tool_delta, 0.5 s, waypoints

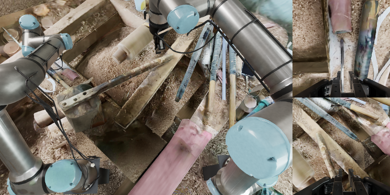R 39 621 519, 0 100 0, 18 0 -98, 18. L -628 880 698, -24 96 13, -62 -5 -78, 21. Camera 968, -2 91 42, 100 2 0

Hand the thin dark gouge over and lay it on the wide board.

R605387567502506566501 L497499494500500500499
